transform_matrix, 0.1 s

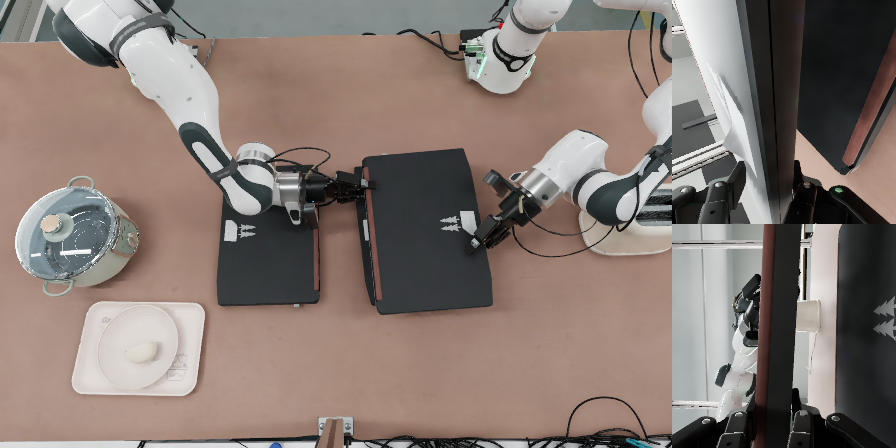R 428 105 133, 2 100 2, 4 2 -100, 29. L 596 337 133, 58 -67 -47, -6 54 -84, 44. Camera 854 30 1052, -34 -1 -94, 1 100 -2
right matrix: 0.999 0.040 0.020 0.428 -0.021 0.019 1.000 0.105 0.039 -0.999 0.020 0.133; gripper: 0.029
left matrix: -0.813 -0.065 0.578 0.596 -0.516 0.537 -0.667 0.337 -0.268 -0.841 -0.470 0.133; gripper: 0.044

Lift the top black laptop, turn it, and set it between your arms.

right matrix: 0.998 0.047 0.035 0.433 -0.035 0.014 0.999 0.104 0.046 -0.999 0.015 0.134; gripper: 0.000
left matrix: -0.821 -0.072 0.567 0.594 -0.511 0.537 -0.672 0.334 -0.256 -0.841 -0.477 0.130; gripper: 0.004
